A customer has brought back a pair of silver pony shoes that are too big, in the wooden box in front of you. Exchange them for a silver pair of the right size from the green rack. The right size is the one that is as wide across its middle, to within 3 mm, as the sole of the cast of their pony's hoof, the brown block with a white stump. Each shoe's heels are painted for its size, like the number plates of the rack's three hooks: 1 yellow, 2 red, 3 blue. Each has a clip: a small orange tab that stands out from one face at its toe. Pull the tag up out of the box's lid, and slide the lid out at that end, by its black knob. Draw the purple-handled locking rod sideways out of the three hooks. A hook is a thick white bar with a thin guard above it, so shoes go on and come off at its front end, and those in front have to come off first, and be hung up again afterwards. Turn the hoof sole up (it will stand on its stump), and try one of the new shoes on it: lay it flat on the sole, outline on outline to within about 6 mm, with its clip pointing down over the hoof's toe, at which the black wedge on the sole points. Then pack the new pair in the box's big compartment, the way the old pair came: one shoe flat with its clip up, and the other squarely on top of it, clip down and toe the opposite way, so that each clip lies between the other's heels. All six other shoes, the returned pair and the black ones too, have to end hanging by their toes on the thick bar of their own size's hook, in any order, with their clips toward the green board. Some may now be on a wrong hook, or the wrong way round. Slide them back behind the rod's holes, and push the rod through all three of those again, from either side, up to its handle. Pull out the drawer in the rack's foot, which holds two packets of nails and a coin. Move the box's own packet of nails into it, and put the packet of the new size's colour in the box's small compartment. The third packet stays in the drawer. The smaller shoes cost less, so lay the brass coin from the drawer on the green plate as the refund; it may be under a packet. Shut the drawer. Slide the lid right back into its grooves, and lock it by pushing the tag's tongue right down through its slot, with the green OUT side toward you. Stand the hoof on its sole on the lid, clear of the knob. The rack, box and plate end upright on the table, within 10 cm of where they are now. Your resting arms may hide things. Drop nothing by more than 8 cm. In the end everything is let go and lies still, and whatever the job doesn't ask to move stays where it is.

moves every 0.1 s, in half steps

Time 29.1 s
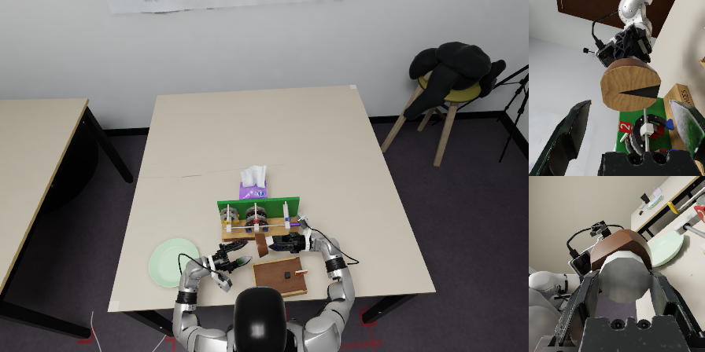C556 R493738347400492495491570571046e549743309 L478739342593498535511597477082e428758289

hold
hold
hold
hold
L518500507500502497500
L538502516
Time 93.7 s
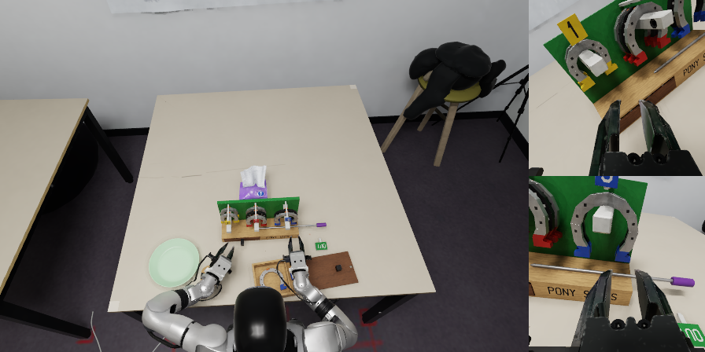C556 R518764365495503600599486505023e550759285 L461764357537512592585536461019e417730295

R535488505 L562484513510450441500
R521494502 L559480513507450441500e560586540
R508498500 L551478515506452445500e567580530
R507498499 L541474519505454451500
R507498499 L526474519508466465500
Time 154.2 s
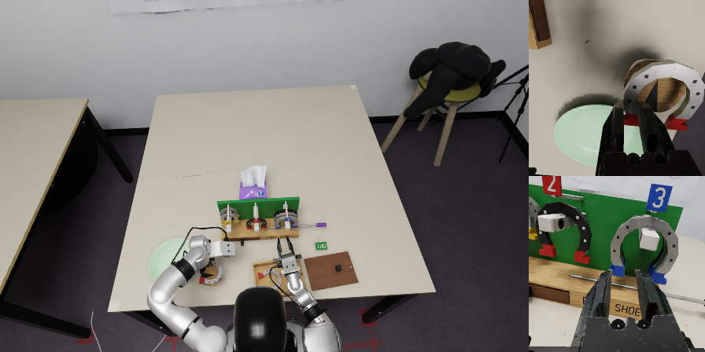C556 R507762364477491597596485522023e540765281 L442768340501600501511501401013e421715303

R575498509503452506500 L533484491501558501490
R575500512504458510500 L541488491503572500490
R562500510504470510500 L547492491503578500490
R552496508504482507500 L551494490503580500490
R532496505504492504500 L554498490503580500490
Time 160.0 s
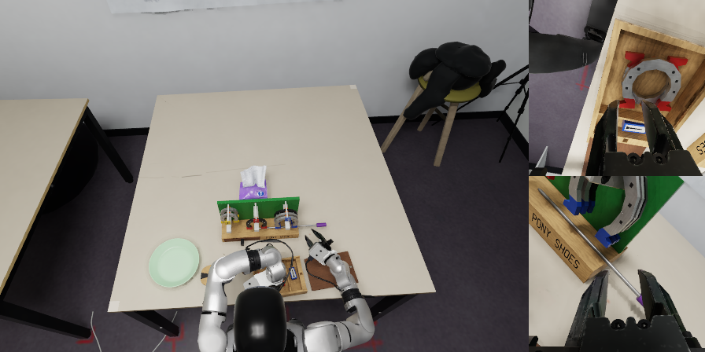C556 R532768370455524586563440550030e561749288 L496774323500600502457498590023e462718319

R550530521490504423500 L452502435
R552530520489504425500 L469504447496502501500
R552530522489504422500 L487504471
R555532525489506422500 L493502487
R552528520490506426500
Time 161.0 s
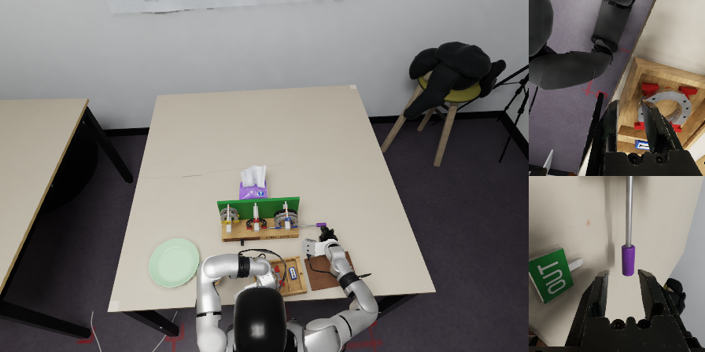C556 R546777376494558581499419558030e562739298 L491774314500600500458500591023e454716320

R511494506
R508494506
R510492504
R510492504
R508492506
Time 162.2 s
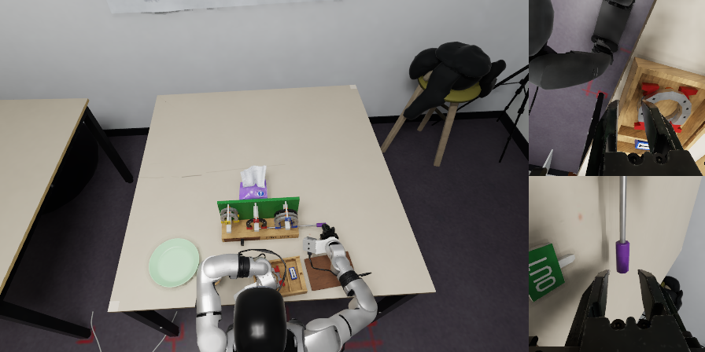C556 R548776379496557582498418557030e561739299 L491774314500600500458500591023e454716320

R500530541
R501536533
R499532523
R500524517
R498516510
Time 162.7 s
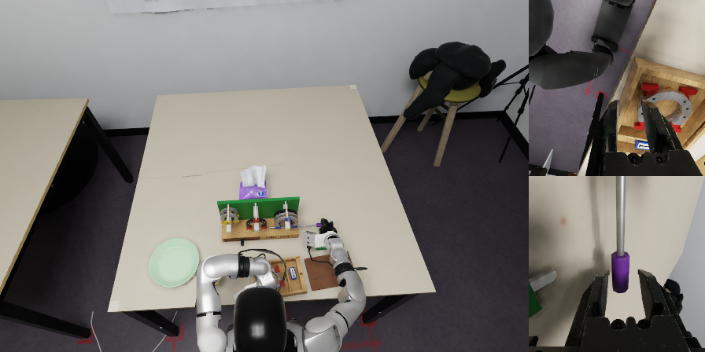C556 R548781386495558582497418558030e555741306 L491774314500600500458500591023e454716320

R496510504
R494506500
R490504498
R489504500
R492502500
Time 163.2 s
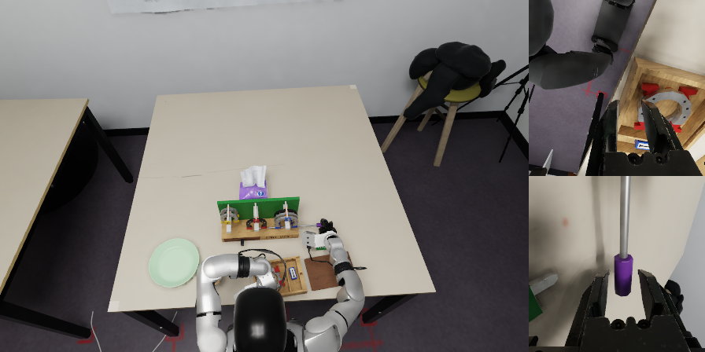C556 R548781386495558581496418558030e555741306 L491774314500600500458500591023e454716320

R497502500500498500471
R497500500500498500471
R499500501501500501485
R500500500500500500486
R500500500500500500486
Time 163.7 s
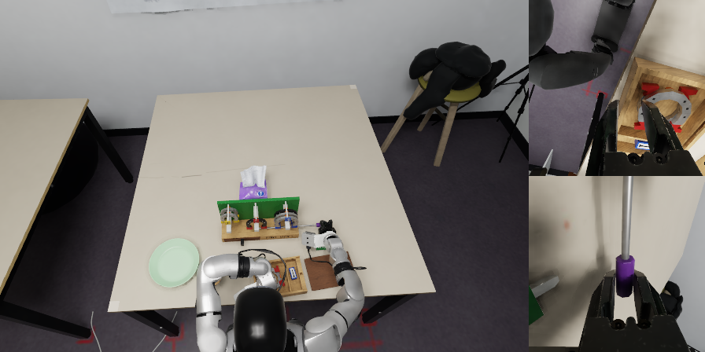C556 R547782386494558582496418558015e555741306 L491774314500600500458500591023e454716320

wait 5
R520492492
R539486485
R566486473500502503490
R580488465501504504490
R589478465510504504490
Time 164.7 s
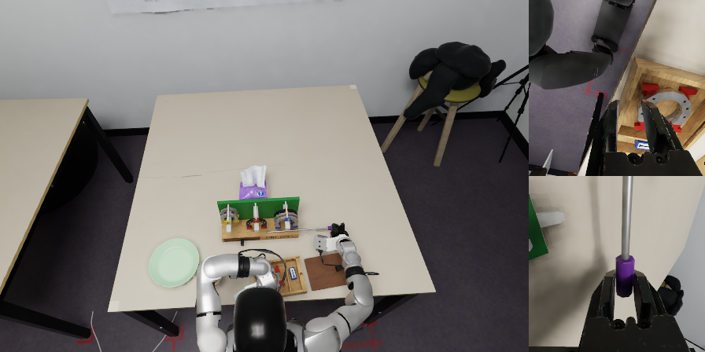C556 R560780381496558581495418558015e560738302 L491774314500600500458500591023e454716320

R590466470518504505490
R585450474528502506490
R585438477537500507490
R571432485537500507490
R557432490532500505490
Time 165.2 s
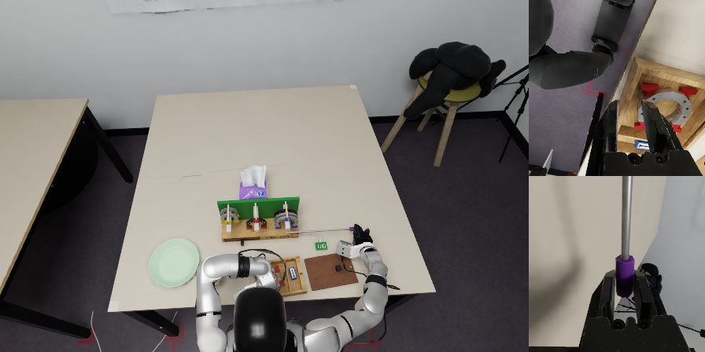C556 R578768376495539592498408539015e565734297 L491774314500600500458500591023e454716320

R535434499525502503490
R518434510521502502490
R504446513516502502490
R496454510511502503490
R498472504507502502490
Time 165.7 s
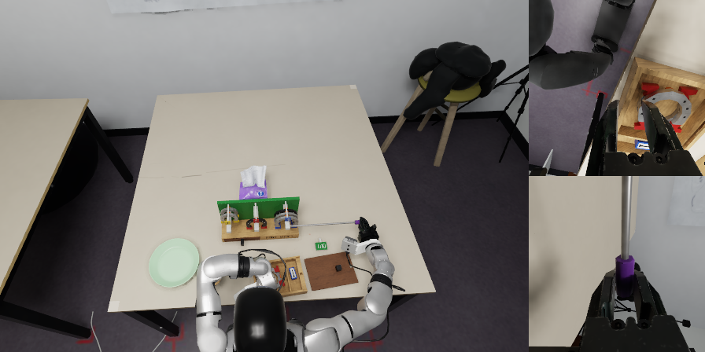C556 R579758378494528596498404528015e566732296 L491774314500600500458500591023e454716320

R503486500
R506492500
R506492500
R504492499
R504492499
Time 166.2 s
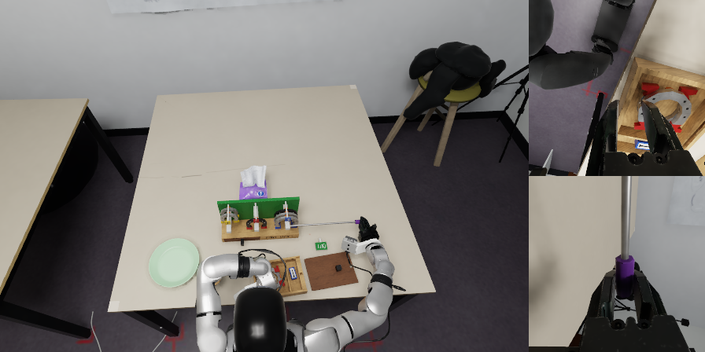C556 R579757378495528596498404527015e566731296 L491774314500600500458500591023e454716320

R503492500
R503494500
R503494500
R501496501
hold
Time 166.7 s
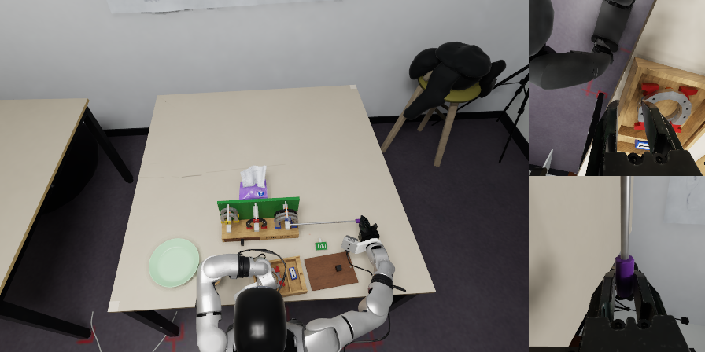C556 R579755378495525597500403525015e566731296 L491774314500600500458500591023e454716320

R504506499
R501506499
R501506499
R500506497
R499504499
hold
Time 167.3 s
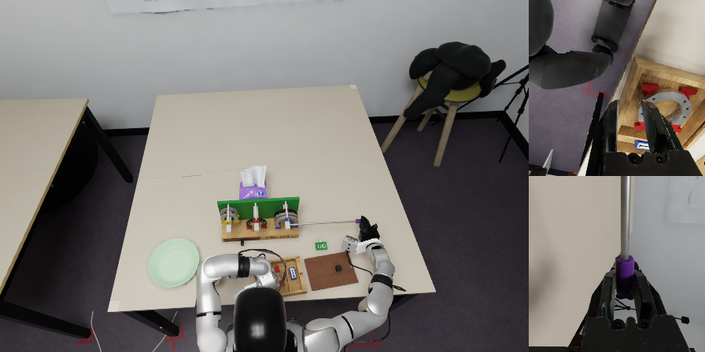C556 R580756378495526596500403526015e566731296 L491774314500600500458500591023e454716320

hold
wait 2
R501502501
R503502503499500501490
R500502503
R493504501
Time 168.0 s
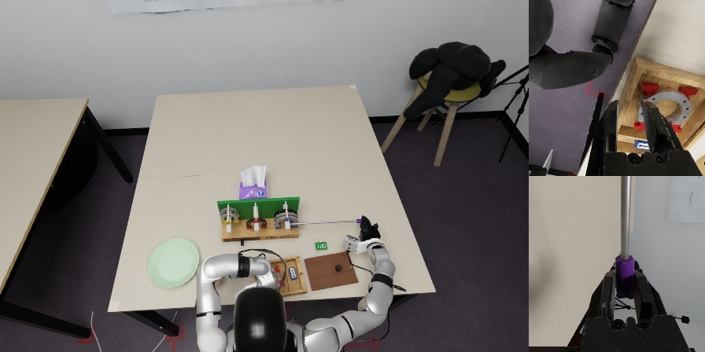C556 R580756378496527596499404527015e566731296 L491774314500600500458500591023e454716320

R487502501
R487500501
R482496501
R480492502
R484488504
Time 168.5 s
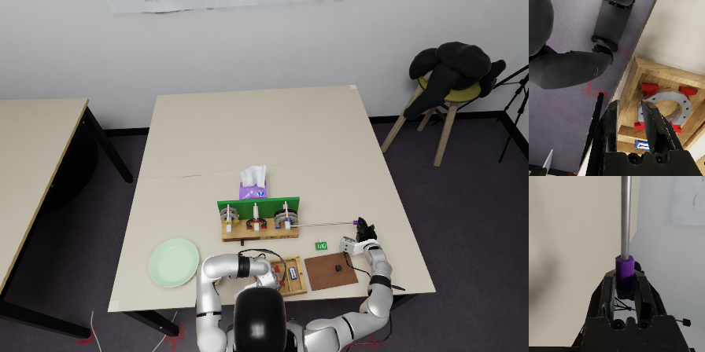C556 R577758378495529596498404529015e567731294 L491774314500600500458500591023e454716320

R491488505
R497488503504500504490
R498490504504500504490
R498490504504500504490
R498490504504500504490
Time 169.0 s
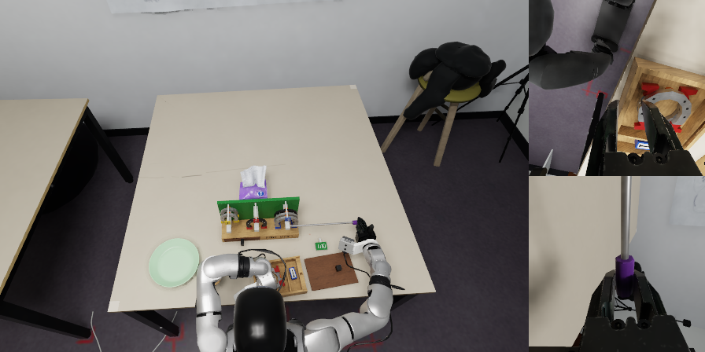C556 R577758378495529596498404529015e567731294 L491774314500600500458500591023e454716320

R497490503504500504490
R497490503
R497492503
R497494503
R497496503
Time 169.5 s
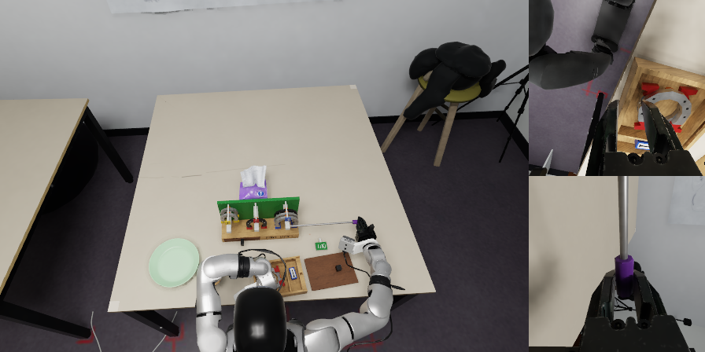C556 R577757378495528596500404528016e567731294 L491774314500600500458500591023e454716320

R499496501
R499496501
hold
R473498501507500502490
R446496499513500502490
R424496498516500502490
R424494498517500500490
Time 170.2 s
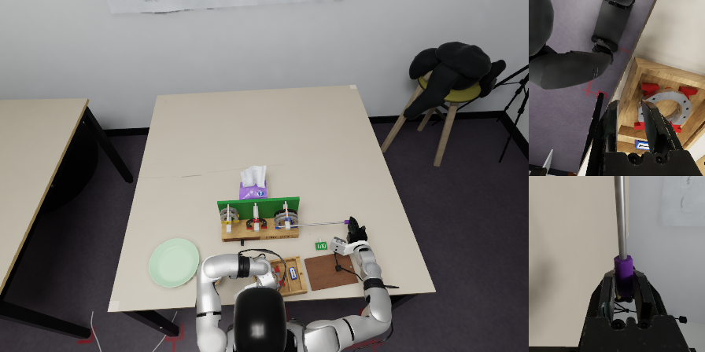C556 R568756378495520598502402520016e568733291 L491774314500600500458500591023e454716320

R424494498517500500490
R419496497517500500490
R429496498514500497490
R441498496510498496490
R452500496506498494490
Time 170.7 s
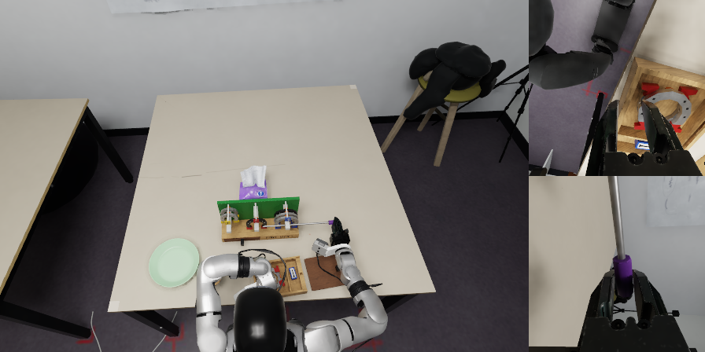C556 R554756378496511599506401511017e567737290 L491774314500600500458500591023e454716320

R452498496503496494490
R466498496503496494490
R479496498503496494490
R486496500503496494490
R489496500502496496490
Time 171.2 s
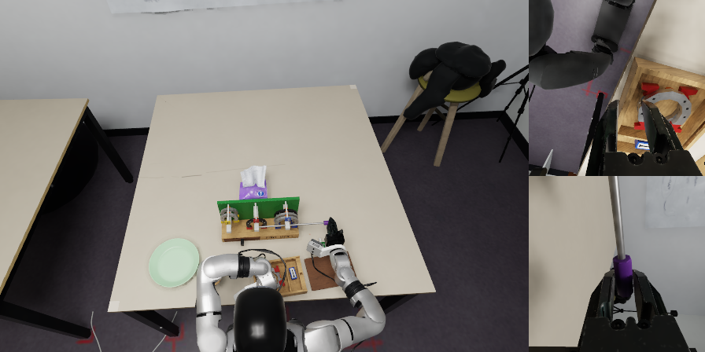C556 R550756377497510599505401511017e566739291 L491774314500600500458500591023e454716320

R489496500502496496490
R489498500502496496490
R492498500
R494498500
hold
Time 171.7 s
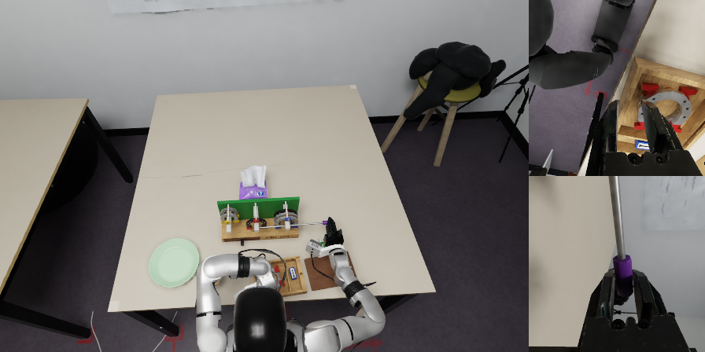C556 R549756378495510599503401510017e566739291 L491774314500600500458500591023e454716320

hold
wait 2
R476500498
R451500497
R435500496501504501490
R429498496
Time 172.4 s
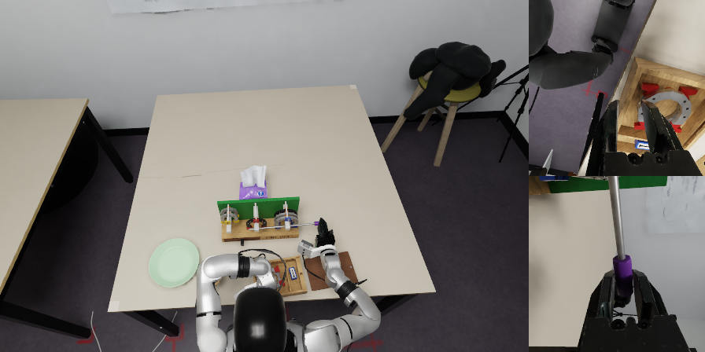C556 R540756377495511599504401511017e563742293 L491774314500600500458500591023e454716320

R432496496
R434494494503502500490
R446492496
R455490496
R460488499
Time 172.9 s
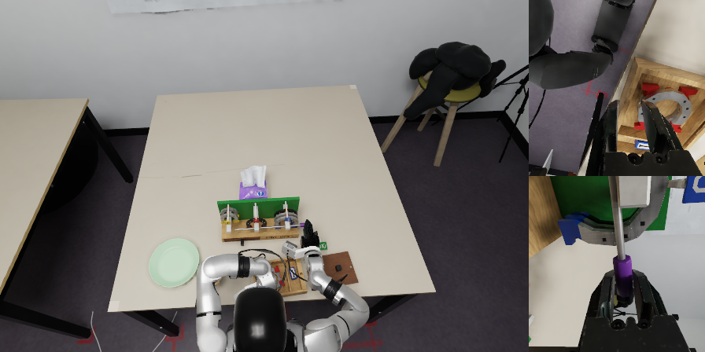C556 R528758376497512599505401513016e557746298 L491774314500600500458500591023e454716320

R458488499
R458486499
R460484499507500499490
R466484499507500499490
R472484499507498499490
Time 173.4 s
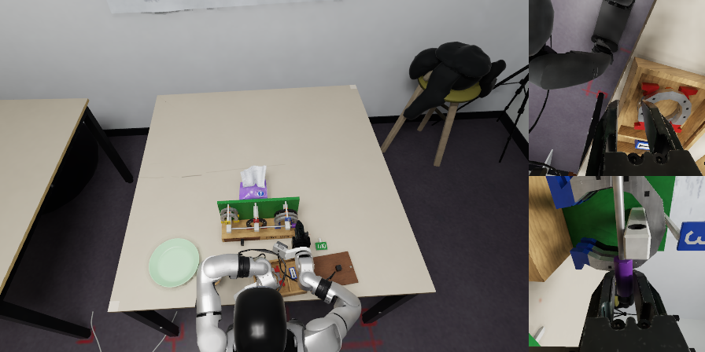C556 R521758376498513599505401514016e553748302 L491774314500600500458500591023e454716320

R483482500507498499490
R487482501507498499490
R490482501508498500490
R490482501508498500490
R493482501508498500490
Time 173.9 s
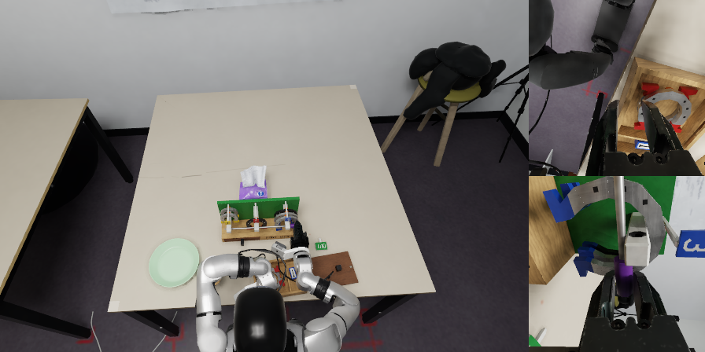C556 R520758376497514599505401514015e552748302 L491774314500600500458500591023e454716320

R493482501508498500490
R493482501508498500490
R493484501508498500490
R494484503507498499490
R496484501506498500490
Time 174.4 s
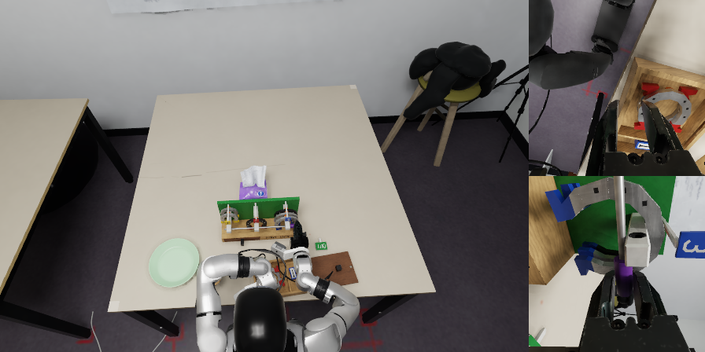C556 R520758376498513599504401513015e552749302 L491774314500600500458500591023e454716320

R496486501506498500490
R496486501
R497488503
R497488503
R499492501
R499494501
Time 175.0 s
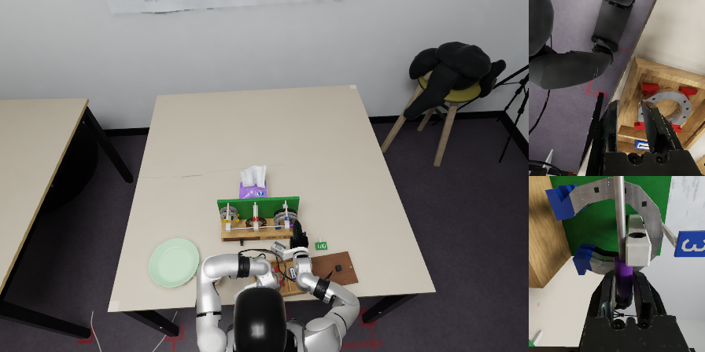C556 R519757376497512599504401512015e552749302 L491774314500600500458500591023e454716320

R500496500
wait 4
R503504500
R504508499500502497490
R504514496502504496490
R507522493499504493490
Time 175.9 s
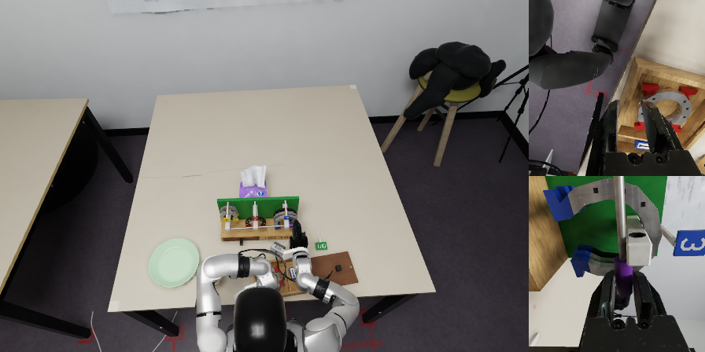C556 R519756376497509600503400509015e552749302 L491774314500600500458500591023e454716320

R509526492497504494490
R512532492494504494490
R540530495490504496490
R569530497487504495490
R600528498483508497490
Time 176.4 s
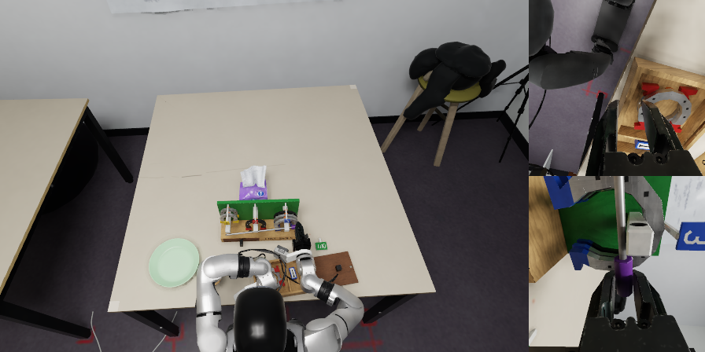C556 R523757375493508599499400508015e555747299 L491774314500600500458500591023e454716320

R620524501483512500490
R619528500480510502490
R620532501477510502490
R624538500474512502490
R627544497473512504490
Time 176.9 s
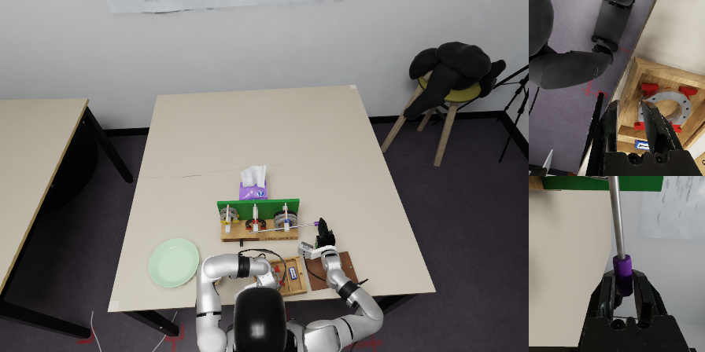C556 R543754376493509599497400509016e565739292 L491774314500600500458500591023e454716320

R630550495470512506490
R633554492469514505490
R635554490467514506490
R638556488469516505490
R632554485470516506490
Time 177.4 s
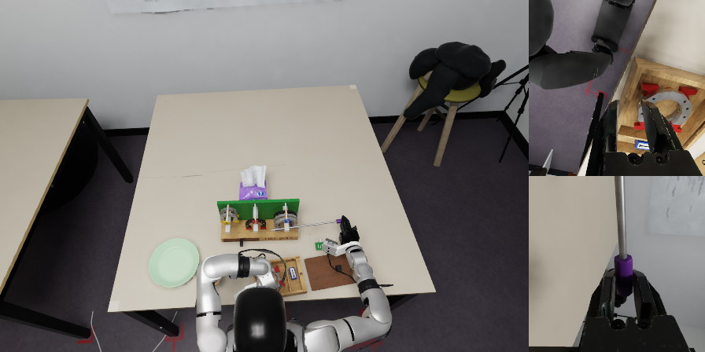C556 R563754378492515599496401515015e568733291 L491774314500600500458500591023e454716320

R625552483472516505490
R608550480474518505490
R595552478476518504490
R578548478476516504490
R573540478479516504490
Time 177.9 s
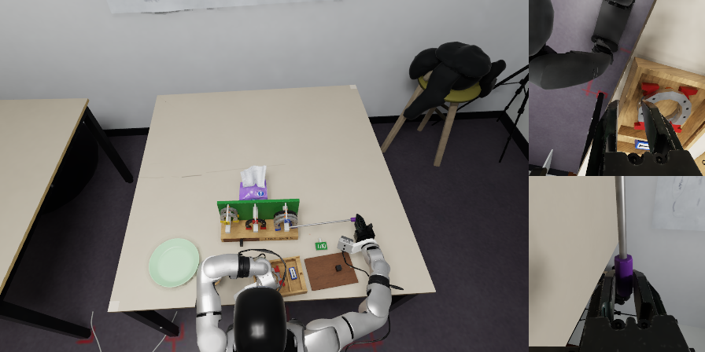C556 R576754379492518598497402518015e567732295 L491774314500600500458500591023e454716320

R561530477479516504490
R551522479480516502490
R543524478482516504490
R541528480483516505490
R540534481484516507490
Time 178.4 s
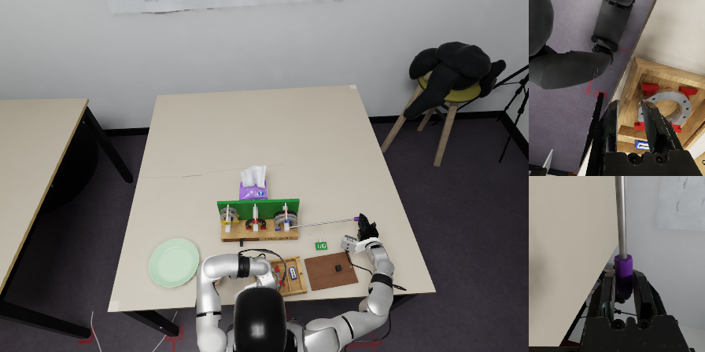C556 R578753379492521598495402520015e567731295 L491774314500600500458500591023e454716320

R540534481484516507490
R541534480484516507490
R540534481484516507490
R534528484489514505490
R523524486490510501490
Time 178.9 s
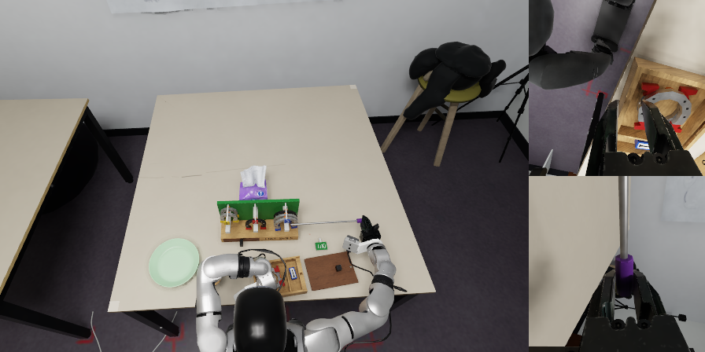C556 R581755378497524597500403524015e567731295 L491774314500600500458500591023e454716320

R516516490494506500490
R504508496
R501504499
hold
hold
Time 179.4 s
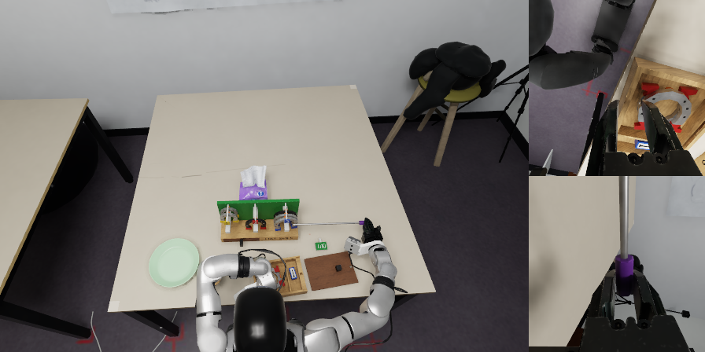C556 R583756377499526596500404526015e567731294 L491774314500600500458500591023e454716320

hold
hold
R494498494499498501490
R492496488498498504490
R490496490
R492490497
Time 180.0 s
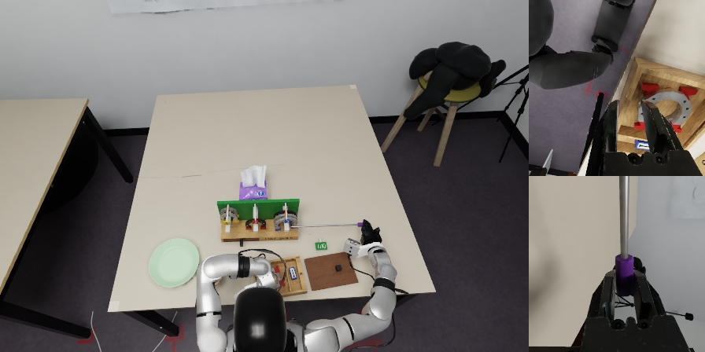C556 R581757375497527596502404527015e568731292 L491774314500600500458500591023e454716320

R492492500
R494494500
R494494500
R496494498
R499494499
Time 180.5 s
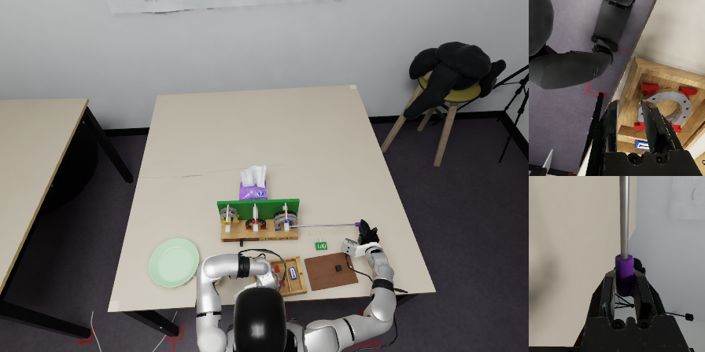C556 R579757375497527596502404527015e569730291 L491774314500600500458500591023e454716320

R500494500
R503494500
R504496499
R507496499
R507496499
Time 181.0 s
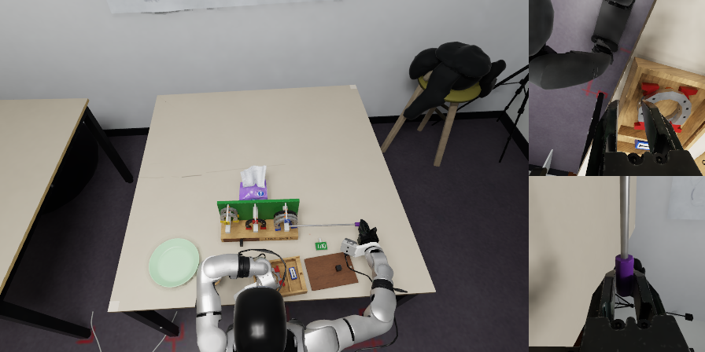C556 R579756375497527596502404527015e569730291 L491774314500600500458500591023e454716320

R504496499
hold
hold
hold
hold
R497500500
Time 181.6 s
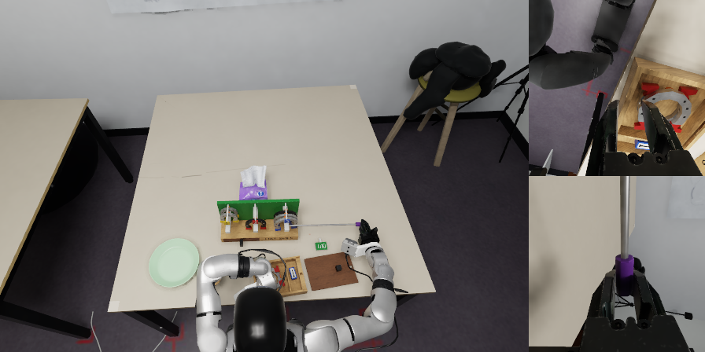C556 R579756375497527596502404527015e569730291 L491774314500600500458500591023e454716320

R497502500
R496502498
R496502498
R490500498
R489498500
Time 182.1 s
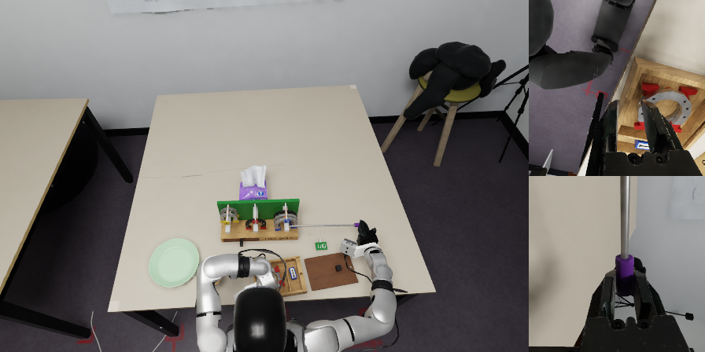C556 R578757374497528596502404528015e569730290 L491774314500600500458500591023e454716320

R487498501
R487498501
R493498501
R496498501
hold
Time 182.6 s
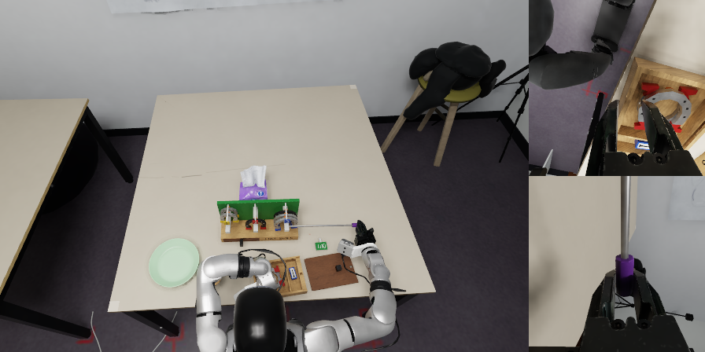C556 R576757374497527596502404528015e569730289 L491774314500600500458500591023e454716320

hold
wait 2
R475498499507500499490
R448496500513500499490
R428494500517498498490
R422492502520500498490
